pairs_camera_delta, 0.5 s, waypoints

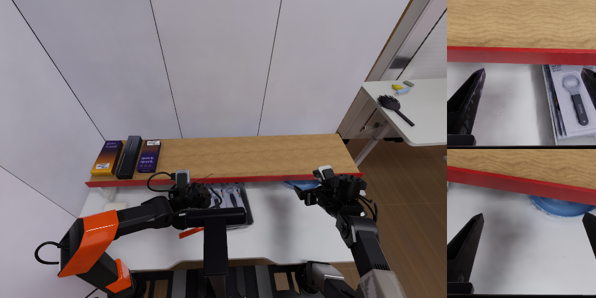R 297 126 719, -16 -25 96, 98 -16 12, 92. L -124 133 744, -5 -30 95, 100 -7 3, 92. Camera 840, -1 -64 -77

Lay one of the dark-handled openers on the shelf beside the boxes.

R: rotation rx=+0.1 ry=+0.0 rz=+0.1 grip=+1 | L: position x=+140 y=+73 z=+46 rotation rx=-3.4 ry=-4.2 rz=-4.8 grip=+1
